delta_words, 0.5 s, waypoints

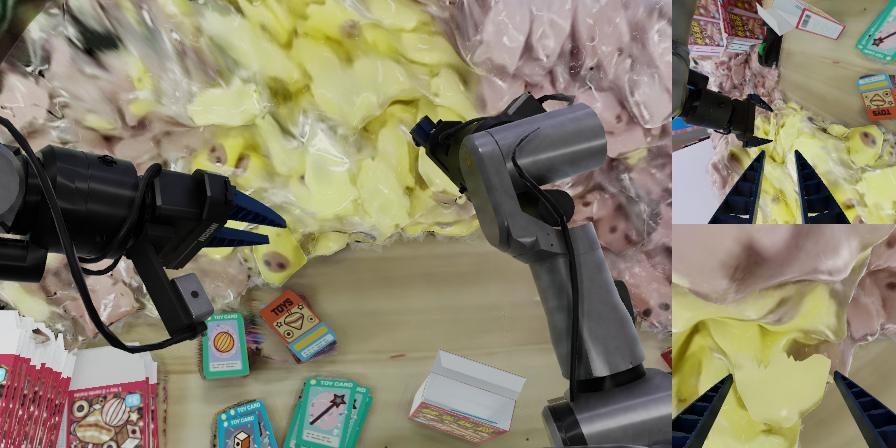R 151 760 424, -9 89 45, 70 38 -60, 99. L -72 598 265, 78 62 12, -59 78 -21, 29. Camera 906, 0 91 41, 100 0 0

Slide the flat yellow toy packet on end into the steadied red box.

R left 3 down 5 tipaway 0 open 1 L right 0 close 1
